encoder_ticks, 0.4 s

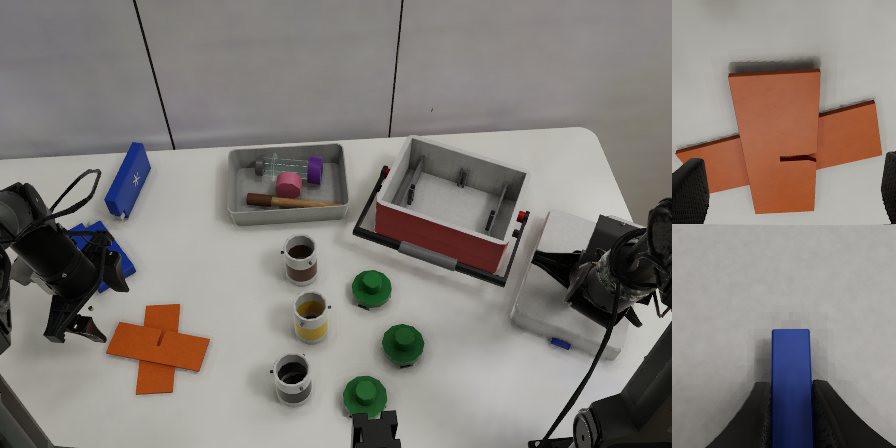R joints -3 97 -16 36 -33 -11, 289 -400 58, 59 -36 -72, -52 -85 0, 16. L joints 10 101 -54 -15 54 -54, 279 307 79, -7 -24 -97, 95 -31 1, 72. Camera -211 34 919, 58 -6 -81, -10 -99 0
2010,3153,1862,2462,1669,1921,16,2162,3198,1432,1881,2662,1439,72

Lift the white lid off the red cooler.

2011,3162,1861,2450,1666,1926,0,2166,3203,1433,1879,2671,1437,73
